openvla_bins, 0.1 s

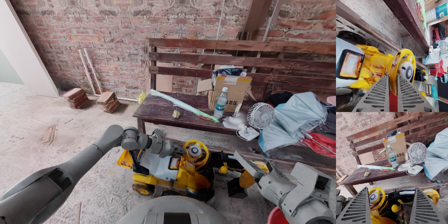R 313 175 499, 4 -24 97, 95 32 4, 119. L 88 235 769, 75 37 55, 64 -61 -47, 19. Base. Camera 1059, 0 -80 -60

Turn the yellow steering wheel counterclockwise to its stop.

128 128 128 128 128 128 253 129 128 126 128 124 123 0 128 128 128
